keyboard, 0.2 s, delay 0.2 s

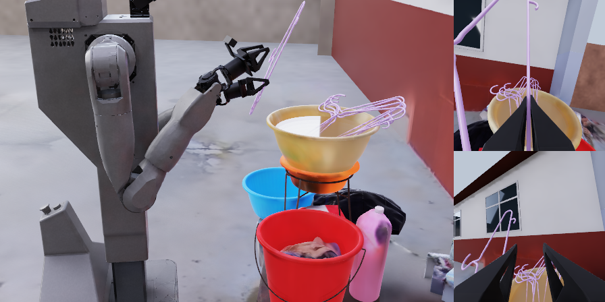R 120 262 1696, 81 -50 30, 39 10 -91, 45. L 141 398 1815, 95 -29 -14, -20 -16 -97, 6. Camera 1090, 0 34 94, 100 0 0

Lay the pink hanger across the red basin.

R> d2 r22 w8 i1 l2 z2 L> d2 r22 s27 i1 e2 l6 x6
